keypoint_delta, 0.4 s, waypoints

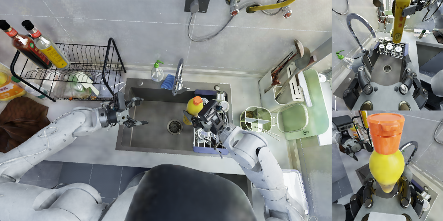R 91 598 216, -71 21 67, 68 0 73, 55. L -88 661 217, 96 15 22, 22 -1 -97, 87. Camera 931, 0 95 32, 100 0 0

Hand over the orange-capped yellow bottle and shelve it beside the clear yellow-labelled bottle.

R471493508521500520464500463 L530498506496500478511500490
